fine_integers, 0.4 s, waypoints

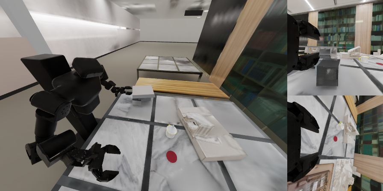R 372 -324 244, 78 23 -58, 28 -96 -2, 82. L 203 480 207, 99 10 0, 1 -1 -100, 55. Camera 524 -476 856, -13 80 -59, 99 17 1
37201,-32391,24436,-26515,-3617,-13543,8240,20335,48005,20741,-12603,11242,-11447,5477

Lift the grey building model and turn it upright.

37201,-32391,24436,-26515,-3617,-13543,8240,23355,48502,20683,-12658,11260,-11457,4208
